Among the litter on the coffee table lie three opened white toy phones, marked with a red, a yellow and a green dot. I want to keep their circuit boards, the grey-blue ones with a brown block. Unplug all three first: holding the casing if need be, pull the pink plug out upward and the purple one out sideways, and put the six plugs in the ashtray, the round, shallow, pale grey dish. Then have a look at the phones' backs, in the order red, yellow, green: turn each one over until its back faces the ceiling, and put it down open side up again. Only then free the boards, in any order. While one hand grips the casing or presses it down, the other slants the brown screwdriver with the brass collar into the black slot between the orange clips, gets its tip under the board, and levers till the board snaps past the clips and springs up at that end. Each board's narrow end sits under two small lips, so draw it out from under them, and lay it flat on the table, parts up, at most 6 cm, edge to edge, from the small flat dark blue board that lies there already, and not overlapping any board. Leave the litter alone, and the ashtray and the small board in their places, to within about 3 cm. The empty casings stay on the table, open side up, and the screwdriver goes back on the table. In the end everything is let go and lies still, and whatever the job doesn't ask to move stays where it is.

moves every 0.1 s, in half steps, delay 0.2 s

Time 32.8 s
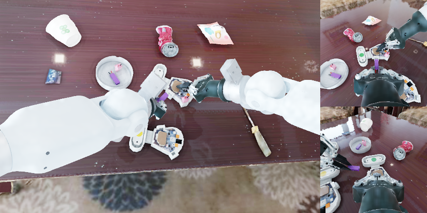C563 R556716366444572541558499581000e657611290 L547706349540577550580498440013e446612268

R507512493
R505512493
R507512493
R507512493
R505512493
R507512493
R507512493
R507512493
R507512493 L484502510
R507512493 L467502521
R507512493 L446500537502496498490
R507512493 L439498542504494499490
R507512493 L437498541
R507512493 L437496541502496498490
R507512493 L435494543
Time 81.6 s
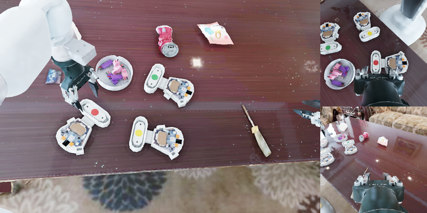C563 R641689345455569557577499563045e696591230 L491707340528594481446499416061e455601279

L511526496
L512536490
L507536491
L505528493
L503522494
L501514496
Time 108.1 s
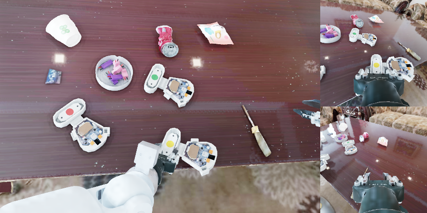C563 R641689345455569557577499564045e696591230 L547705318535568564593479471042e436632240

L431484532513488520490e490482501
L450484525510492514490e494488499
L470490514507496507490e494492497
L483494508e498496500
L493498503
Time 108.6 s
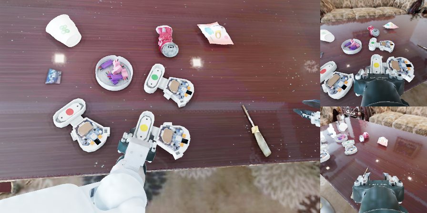C563 R641689345455569557577499564045e696591230 L533703325520565573597496477042e434628240

L495498503
L495496503
L495496503
L495498503
L495498503
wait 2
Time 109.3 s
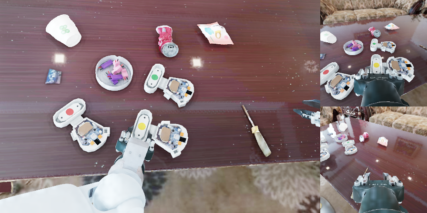C563 R641689345455569557577499564045e696591230 L532702326519565574597497477042e434628240

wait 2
L500522500
L500544500
L503556496
L503552496
L502538498
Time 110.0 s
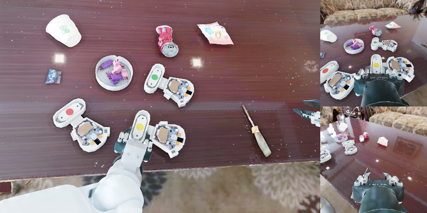C563 R641689345455569557577499564045e696591230 L531709326519564574597498478042e435630240

L503528496
L504514499
L506508499
L507506497498500500517
L505506497498500500517
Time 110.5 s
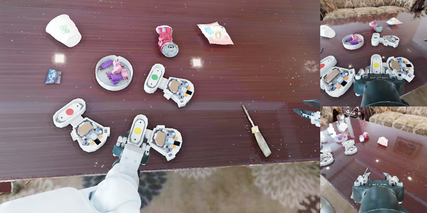C563 R641689345455569557577499564045e696591230 L531714326518564574597498478042e436632241

L503506496498500500516
L503504496498500500506
L503504496
L502502498
hold
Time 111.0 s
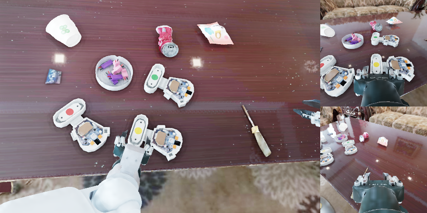C563 R641689345455569557577499564045e696591230 L532715326518565574598497478058e436632241

hold
L501488494
L499476490
L496464487
L494456487
L496462489
L497470492
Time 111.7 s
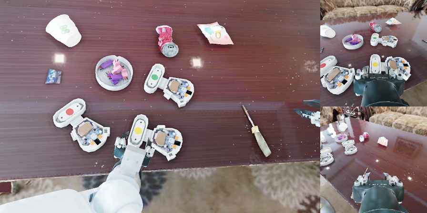C563 R641689345455569557577499564045e696591230 L532710324518565573597497478058e435631240

L496484497
L498492502
L496496501
L496496501
L496496501
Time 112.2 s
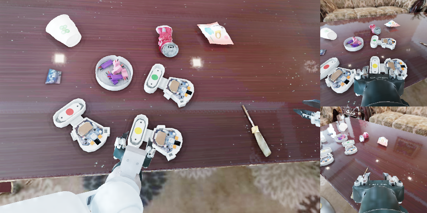C563 R641689345455569557577499564045e696591230 L531706322519565573597497478058e433629239

L498496502
L498498502
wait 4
L505500521500502500500
L508500540
L511496560502504500500
L515498565
L512498568502504500500
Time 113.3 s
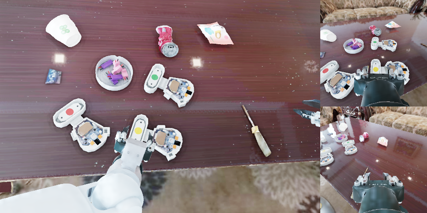C563 R641689345455569557577499564045e696591230 L532705328520565573597497476058e435628242

L514498567500506500500
L510500568
L512498570502504500500
L514502567
L509504564500504500500
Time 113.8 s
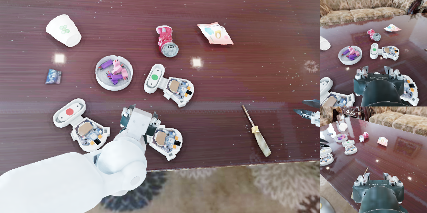C563 R641689345455569557577499564045e696591230 L536705343523565573596497472058e439629249

L508502542
L501504535
L512508530500502500500
L511504534
L506504527500502502500
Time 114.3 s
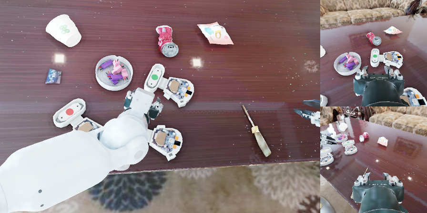C563 R641689345455569557577499564045e696591230 L538705355525565572595497470058e443629256

L505502519
L504502515
L506504513
L506502515500502498500
L508502515
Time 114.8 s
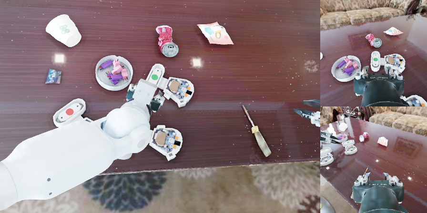C563 R641689345455569557577499564045e696591230 L539706361525565572595498469058e446630259

L504502517
L506502511
L503500505
hold
hold
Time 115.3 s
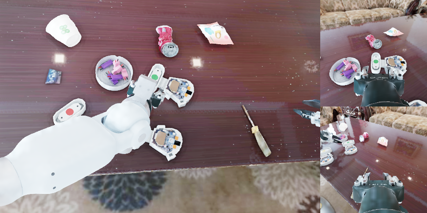C563 R641689345455569557577499564045e696591230 L539707363526565572595497468058e448630261

hold
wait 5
L506512517
L509522534500502500500
L508532542
L502536543
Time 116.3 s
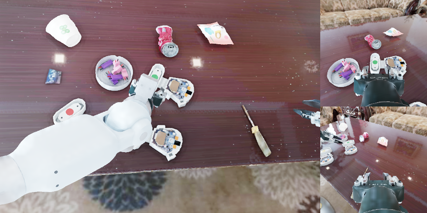C563 R641689345455569557577499564045e696591230 L541708365527565571594497467058e449631262

L502534529
L498528516
L497520504
L498514500
L498508498500502502460
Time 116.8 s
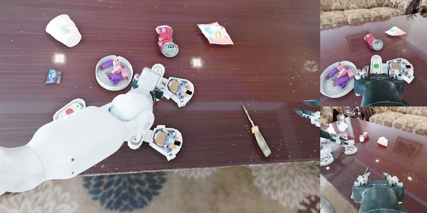C563 R641689345455569557577499564045e696591230 L543713373527564572594497467058e455633266

L499508496498502502460
L498506498498500500460
L498504498500500500460
L498504498500500500460
L498504498500500500460
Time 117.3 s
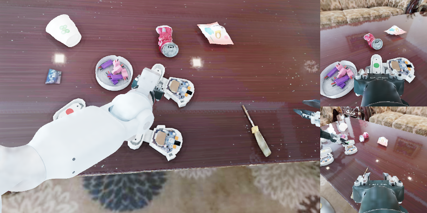C563 R641689345455569557577499564045e696591230 L543714373527565571594497467042e456633266

L498488498
L498470498
L500450500
L501434508
L503440508
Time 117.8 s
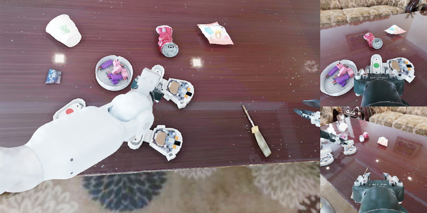C563 R641689345455569557577499564045e696591230 L543713372527566570594497466042e455632266

L501454506
L501472504
L501482508
L499488508
L499488508
